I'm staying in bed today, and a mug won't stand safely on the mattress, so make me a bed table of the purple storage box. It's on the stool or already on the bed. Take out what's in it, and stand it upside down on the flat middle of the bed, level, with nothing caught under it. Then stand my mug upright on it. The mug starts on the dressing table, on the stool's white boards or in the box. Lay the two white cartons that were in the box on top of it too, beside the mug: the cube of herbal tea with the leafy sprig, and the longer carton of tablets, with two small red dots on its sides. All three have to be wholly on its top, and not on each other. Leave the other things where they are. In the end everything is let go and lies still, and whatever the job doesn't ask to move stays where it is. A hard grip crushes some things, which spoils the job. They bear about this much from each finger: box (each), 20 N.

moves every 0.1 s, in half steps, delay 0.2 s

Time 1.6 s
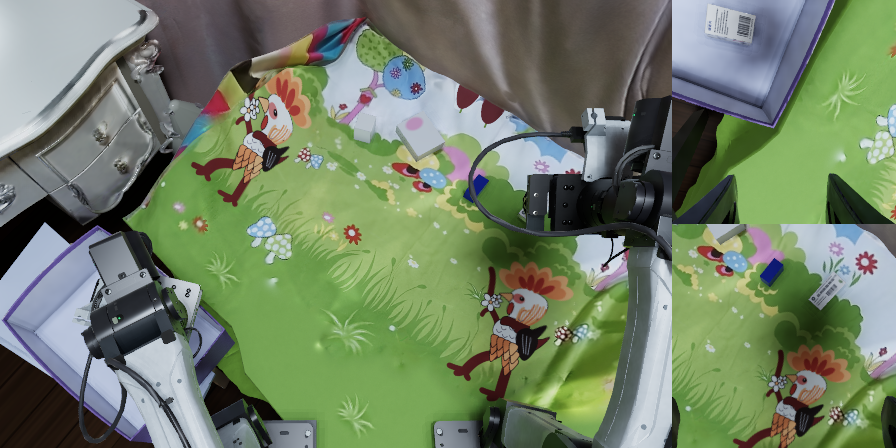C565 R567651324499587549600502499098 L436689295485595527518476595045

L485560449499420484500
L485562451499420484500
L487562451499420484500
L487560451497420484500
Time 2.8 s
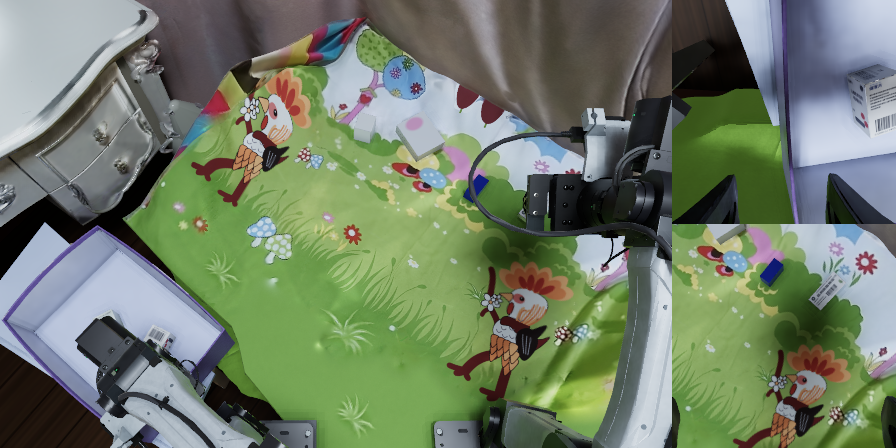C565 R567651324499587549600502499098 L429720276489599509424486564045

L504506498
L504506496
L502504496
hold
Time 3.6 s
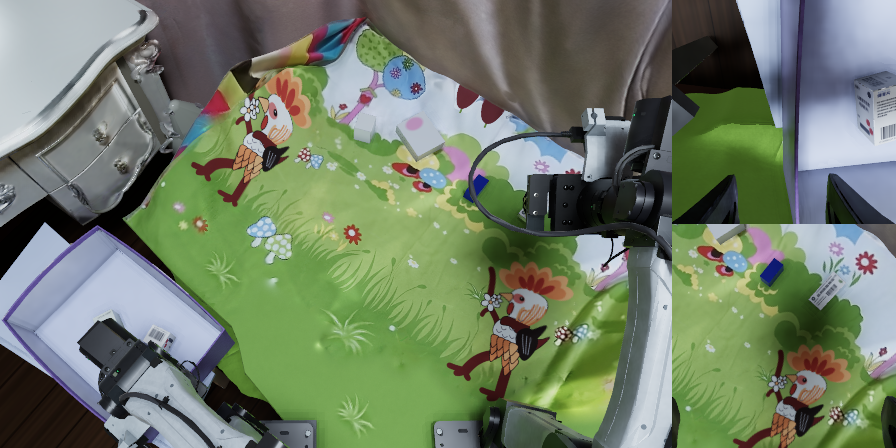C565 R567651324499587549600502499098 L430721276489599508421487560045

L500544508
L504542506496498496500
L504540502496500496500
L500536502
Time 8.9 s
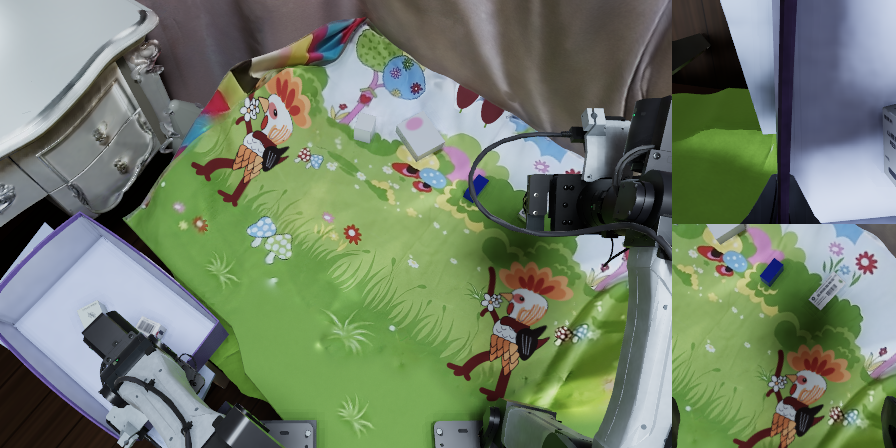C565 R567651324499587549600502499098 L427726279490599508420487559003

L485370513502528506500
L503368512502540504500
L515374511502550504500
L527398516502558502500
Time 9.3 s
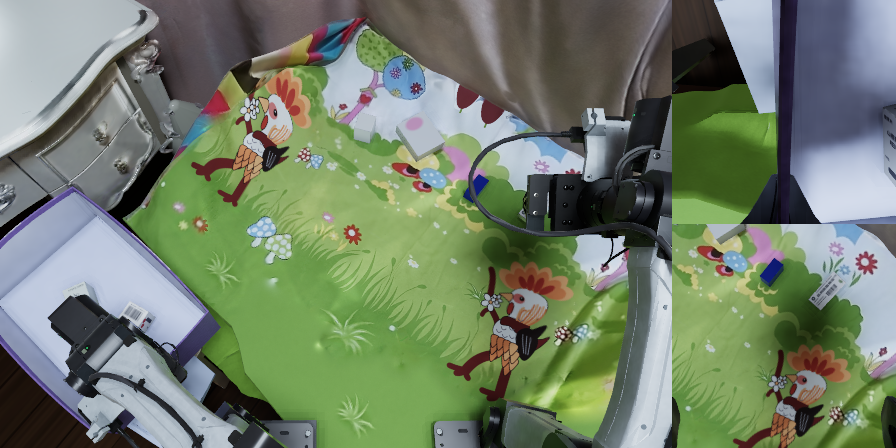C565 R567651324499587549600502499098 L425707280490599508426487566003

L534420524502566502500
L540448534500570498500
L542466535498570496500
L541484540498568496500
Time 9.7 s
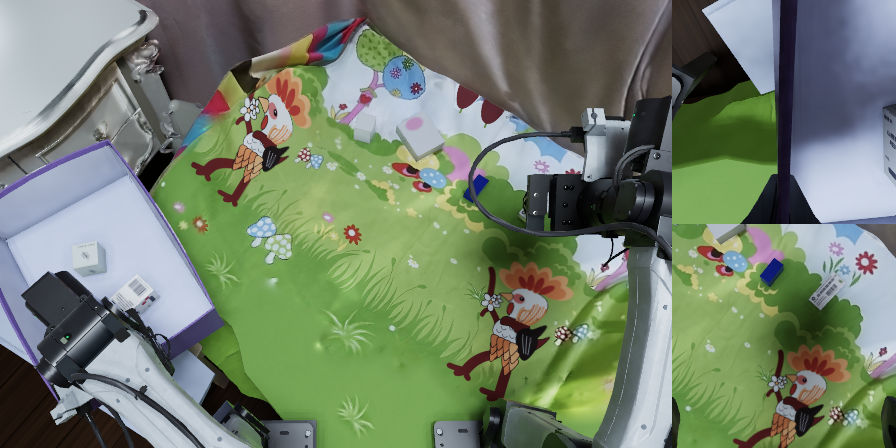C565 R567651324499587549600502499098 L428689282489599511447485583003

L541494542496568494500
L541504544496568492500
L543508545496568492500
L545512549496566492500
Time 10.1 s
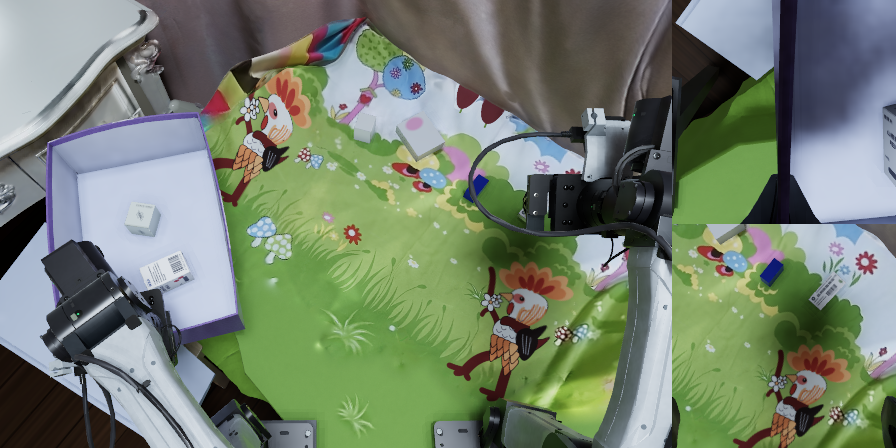C565 R567651324499587549600502499098 L432685288491599514480485597003

L546514555496566492500
L544516559498566492500
L546520559498566492500
L550522559498566492500
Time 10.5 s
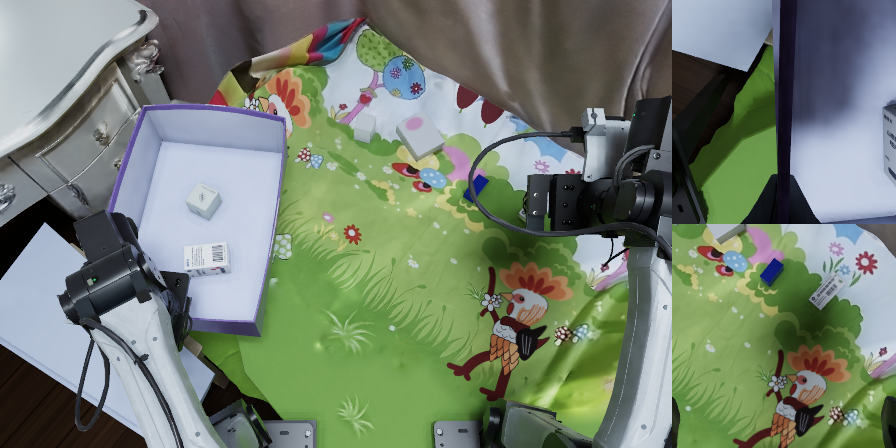C565 R567651324499587549600502499098 L437686295496599513514488598003

L554522561496568492500
L556524561496568492500
L556524563495568490500
L556526561493566490500
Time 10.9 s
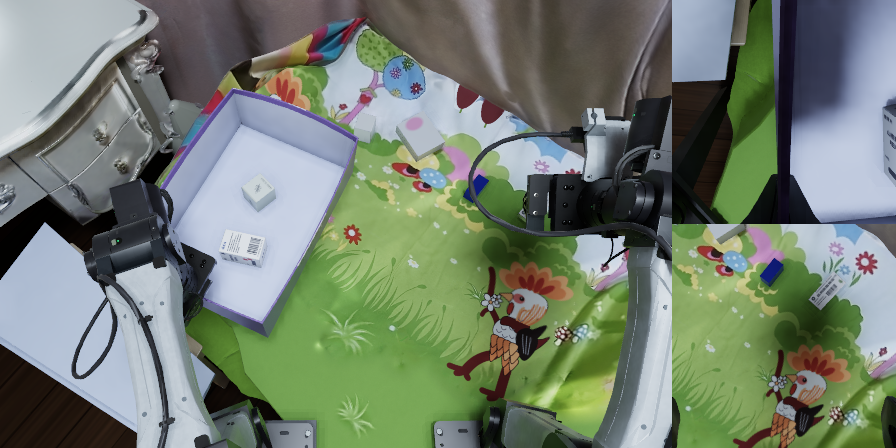C565 R567651324499587549600502499098 L442689305499599512546490588003

L556526563493568490500
L558526563493568490500
L558528561491568491500
L560530558491568491500
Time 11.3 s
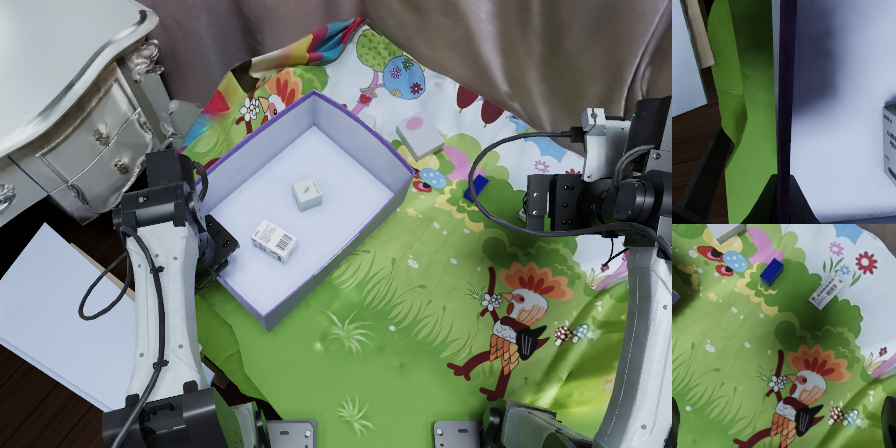C565 R567651324499587549600502499098 L447692316501599510573492568003

L562532556491570491500
L563536552489570491500
L563538550489570491500
L561548540489564489500
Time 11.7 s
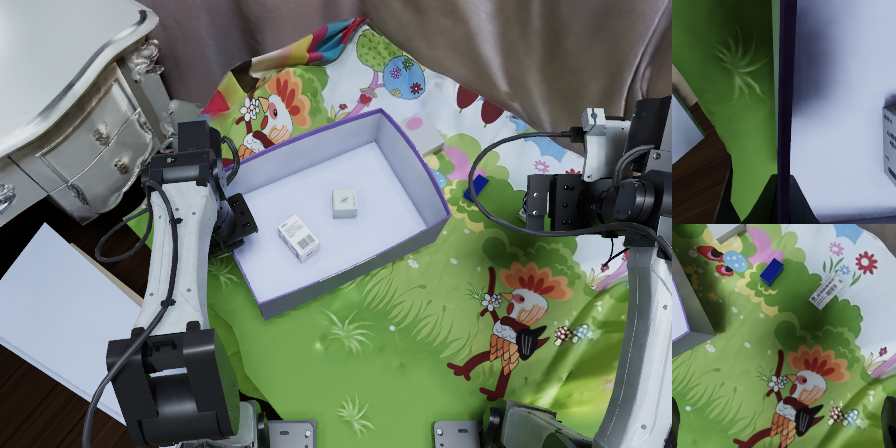C565 R567651324499587549600502499098 L453695327503600507591495540003

L558554532489558489500
L549566515489542489500
L542574501489530489500
L535570486487516489500
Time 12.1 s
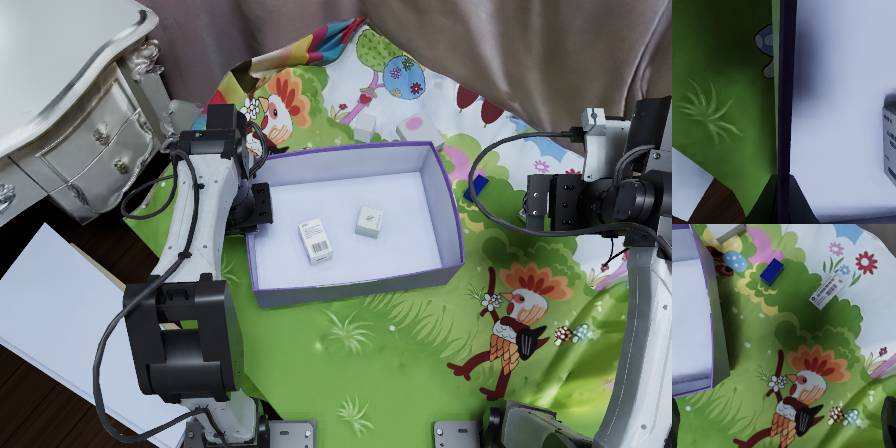C565 R567651324499587549600502499098 L458701336503600505599496511003

L532574466479510489500
L531572458477508487500
L530568462479506487500
L530554462481504489500
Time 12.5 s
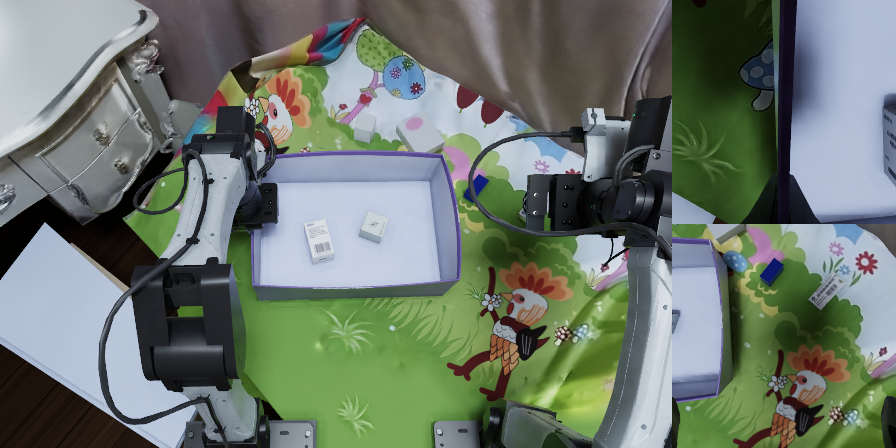C565 R567651324499587549600502499098 L459707341503600508600496503003

L528548460479504489500
L525544458479502491540
L526542460479502491540
L521542459478502493528
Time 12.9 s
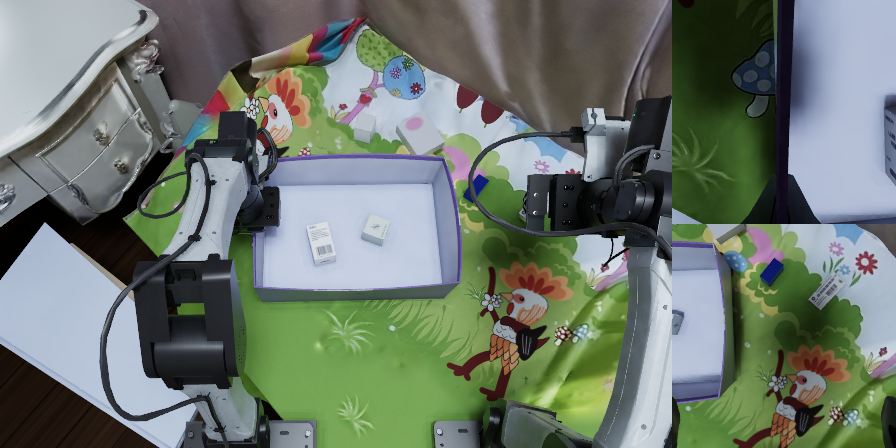C565 R567651324499587549600502499098 L460709341505600508600495502012

L517542457478502495508
L512508463480502497500
L504468474486500499500
L503426492
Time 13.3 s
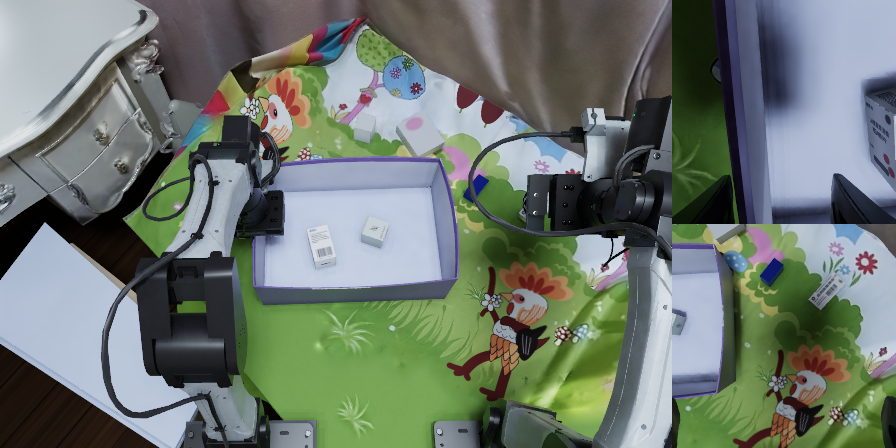C565 R567651324499587549600502499098 L462712338509600504600491501049

L505398514510498501500
L538408502522492507506
L569422482533484512506
L592438460537476516509
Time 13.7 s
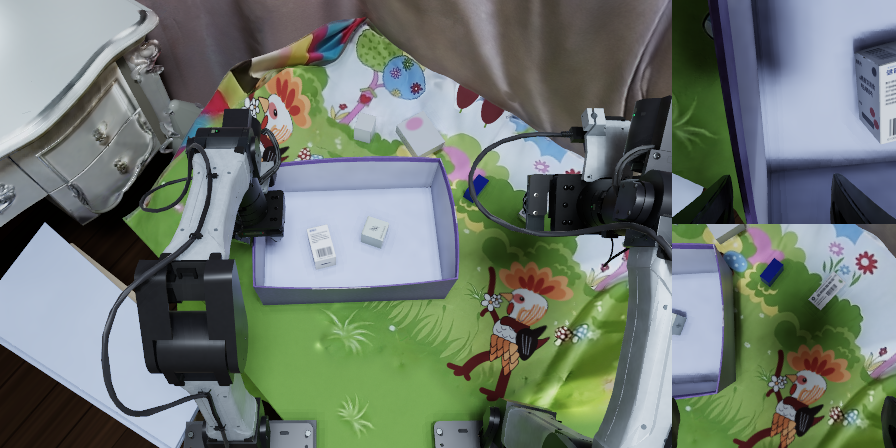C565 R567651324499587549600502499098 L464704334509600496600491501051

L591458448537468518506
L583476445537460518505
L577484447539456516500
L544512473533458514500
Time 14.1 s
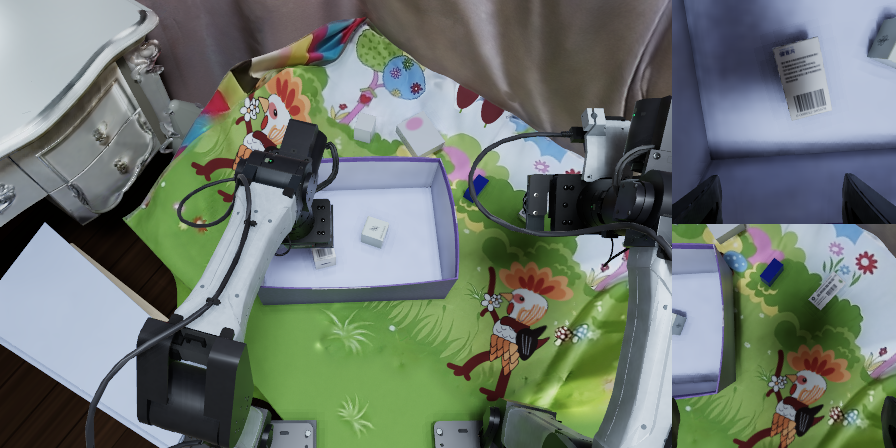C565 R567651324499587549600502499098 L483695328505599515600495501061

L514536501527462510500
L487534511517470509500
L480516505509480509500
L482502505506488508500
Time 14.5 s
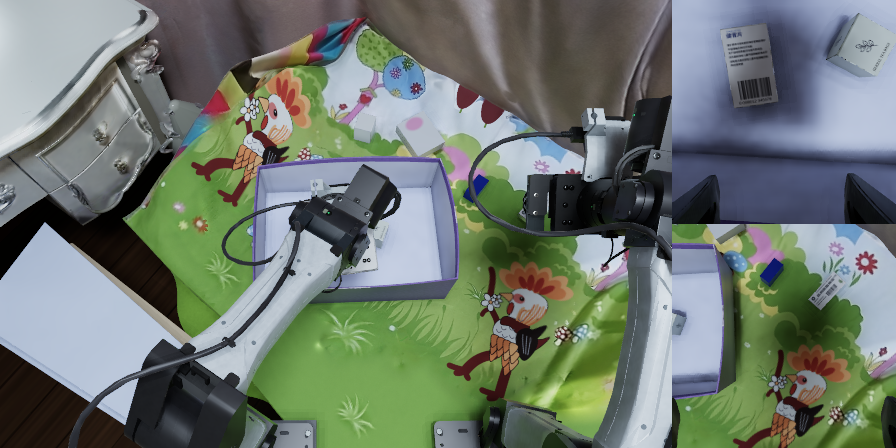C565 R567651324499587549600502499098 L494699323499595530599497513062

L486498505506492508500
L486498505504494506500
L488500503504494506500
L490500503504496506500
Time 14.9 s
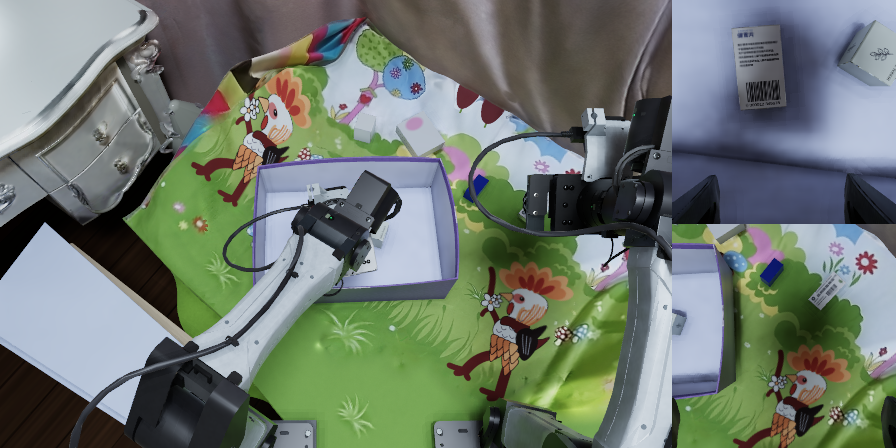C565 R567651324499587549600502499098 L493700323496595531598498518062

L492498502
L496496502
hold
hold
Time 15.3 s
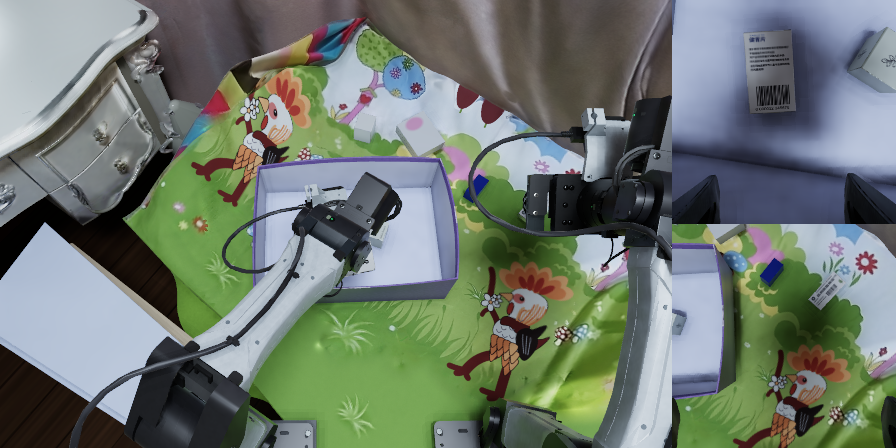C565 R567651324499587549600502499098 L492700324493594533598501520062

hold
hold
L489504519500496498500
L478508539500492498500
L479530541498494498500
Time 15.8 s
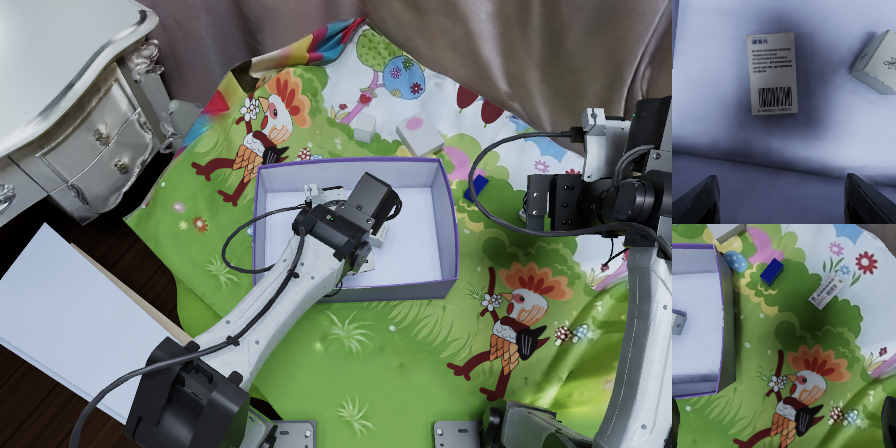C565 R567651324499587549600502499098 L492700324492594533598501520062

L482550537
L490564525
L487576513490504503500
L487578511490504503500
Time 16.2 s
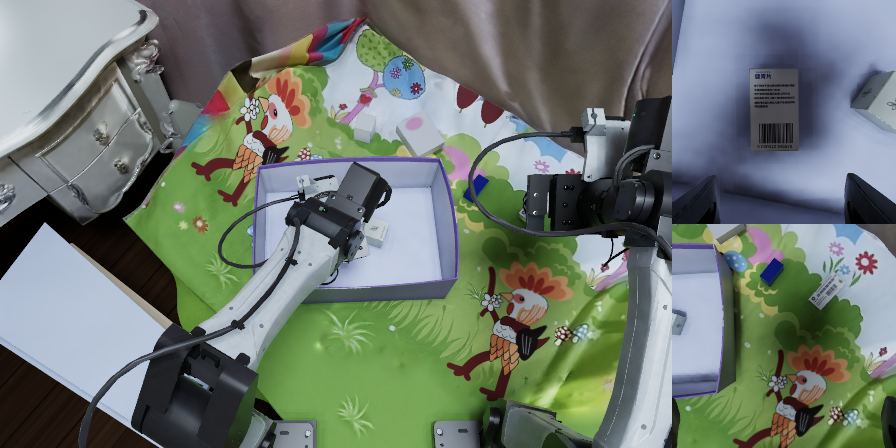C565 R567651324499587549600502499098 L490703331493593536597498525062

L487576513490504503500
L487568511490504501500
L489562509490504501500
L491558509492504500500
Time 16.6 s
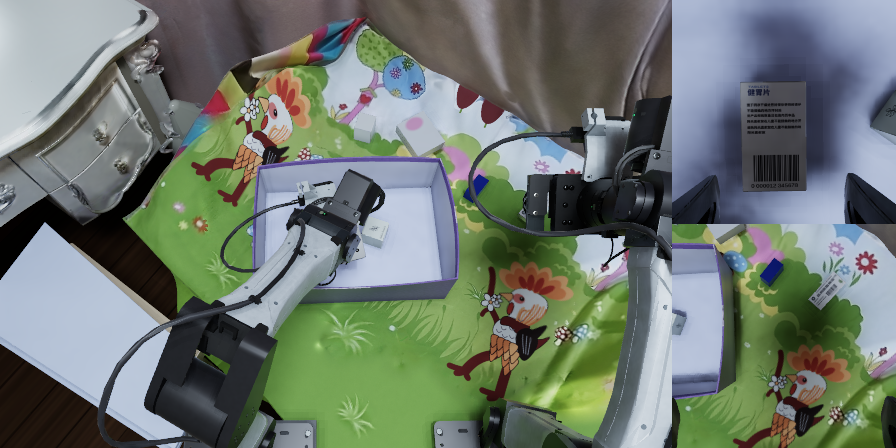C565 R567651324499587549600502499098 L489714334492593536597499525062

L493556510492504500500
L491554509490502501495
L491552509490502501495
L492538504492502500495
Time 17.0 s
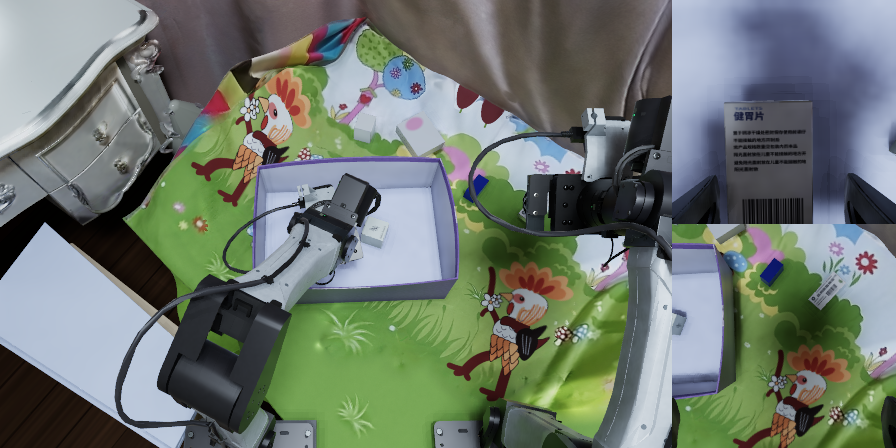C565 R567651324499587549600502499098 L488721337492593536597499524061

L492526499492504500495
L492518497494504500495
L494516498494502500495
L492516497494502500495
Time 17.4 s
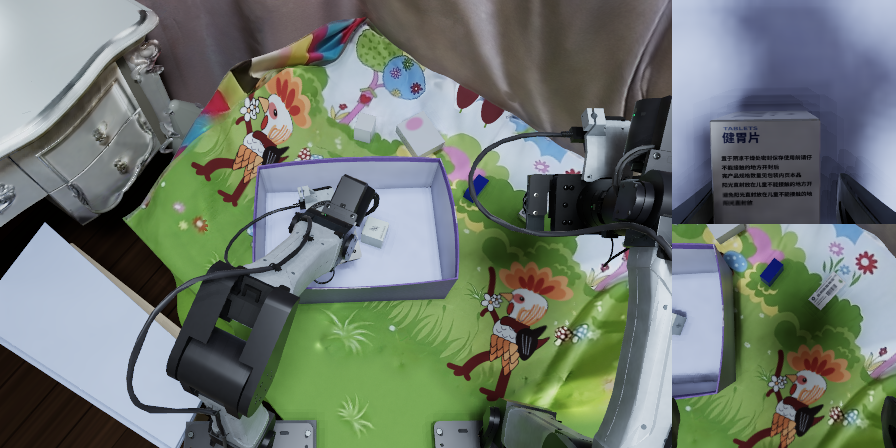C565 R567651324499587549600502499098 L488725338492593535597500524054

L492516499494502500495
R483518509498484498495 L494514498494502498495
R467536518494468496495 L498510498496502498495
R446556527492448497495 L502506498498502498495
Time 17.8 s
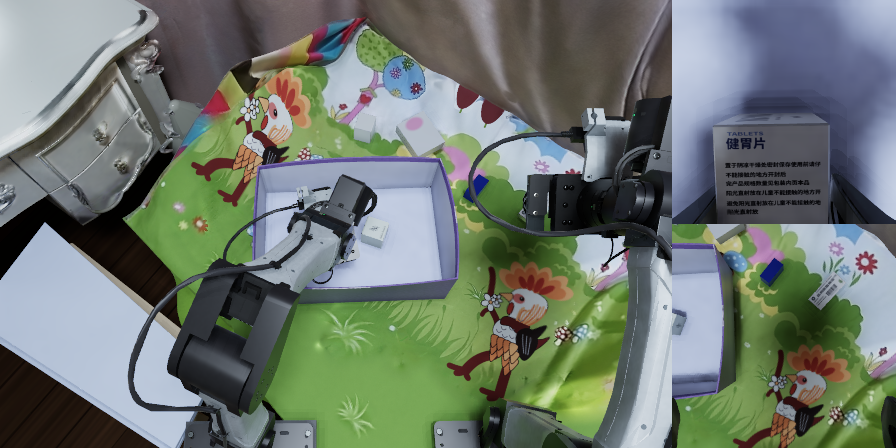C565 R567652324498587549600502499097 L487726338491594534597500524047

R434564534490436497495 L502502500500502500495
R426572535490428497495 L500502500500500500495
R424572535492424495495 L500502500500500500495
R422572533492422497495 L500496500500500500495
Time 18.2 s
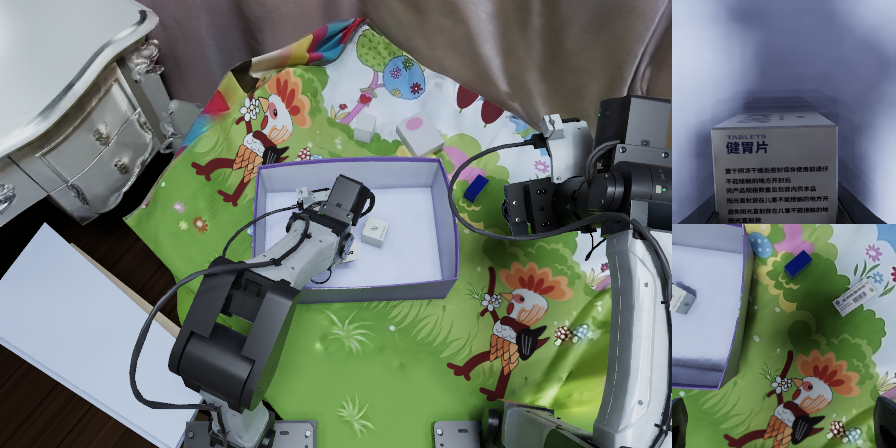C565 R560660328490590543598500522090 L487727338492594533597500523039

R422574533494422496495 L500492500500500500495
R420576531494422496495 L500464500500500500495
R420576529494422496495 L500436500500500500495
R420576527496422496495 L502390506504500500495
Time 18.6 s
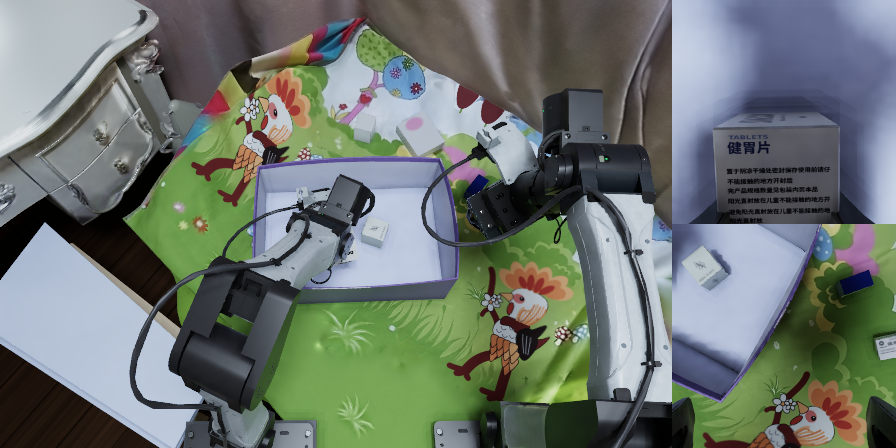C565 R549673334479592531583500556083 L487727337492594532597500523033

R422578527496424498495 L511346523512500495495
R427572523496428498495 L516328537519498491508
R431568520496432500495 L516334535521498491500
R453540515500452502495 L509386523516498493500
